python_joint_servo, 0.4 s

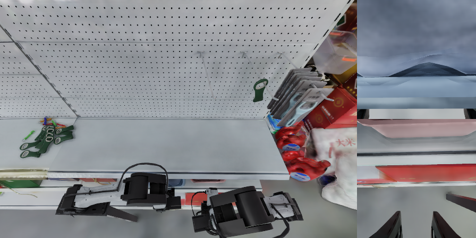R joints 100 139 42 1 29 102, 41 -164 -170, 49 -1 -87, 0 -100 1, 29. L joints -85 163 69 3 -35 -86, 123 93 -254, 57 5 -82, 3 -100 -4, 87. Camera -90 -6 726, 62 1 -79, 2 -100 0
right.servo_j([1.745, 2.431, 0.739, 0.012, 0.507, 1.776])
right.gripper.move(0.029)
left.servo_j([-1.488, 2.846, 1.211, 0.059, -0.612, -1.504])
left.gripper.move(0.087)

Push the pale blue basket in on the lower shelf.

right.gripper.move(0.031)
left.servo_j([-1.437, 2.833, 1.201, 0.143, -0.672, -1.420])
left.gripper.move(0.088)
